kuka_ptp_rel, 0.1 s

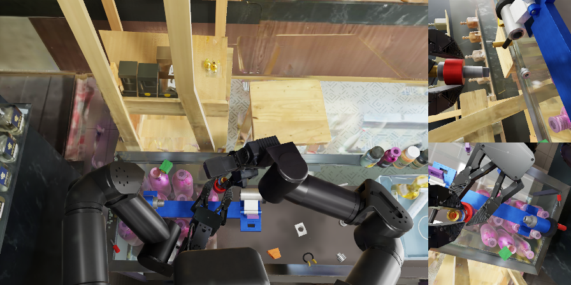R joints -62 -39 68 -121 7 53 79, 398 -31 228, -1 32 -95, 94 34 10, 19. L joints -89 11 -151 -119 -108 40 -90, 393 -23 183, 89 -31 -33, 38 91 17, 43. Camera 52 12 1342, 39 -1 -92, 2 -100 2

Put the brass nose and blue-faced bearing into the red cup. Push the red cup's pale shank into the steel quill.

R: PTP_REL {A1 -0.10, A2 -0.09, A3 0.14, A4 0.27, A5 0.13, A6 -1.41, A7 0.24}
R: GRIP(0.0)
L: GRIP(0.0)
